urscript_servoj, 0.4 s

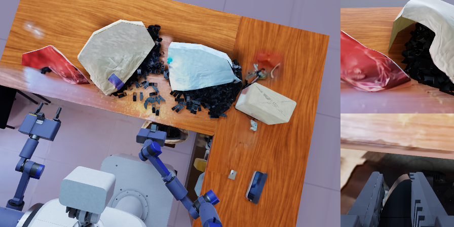R joints -36 92 39 -86 -20 75 49, 412 -64 331, 51 -2 -86, 7 -100 7, 14. L joints 71 91 -78 -125 24 29 -17, 386 426 593, 94 -1 -33, -1 -100 -1, 82. Camera 385 -164 1671, 10 3 -99, 23 -97 0
servoj([-0.6278, 1.6054, 0.6805, -1.5071, -0.3468, 1.3083, 0.8473]) # right
rq_move(210) # right
servoj([1.2477, 1.5969, -1.3602, -2.1830, 0.4122, 0.5077, -0.2882]) # left
rq_move(0) # left

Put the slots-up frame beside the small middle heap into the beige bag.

servoj([-0.4677, 1.5793, 0.5861, -1.1425, 0.0194, 1.0606, 0.7363]) # right
rq_move(229) # right
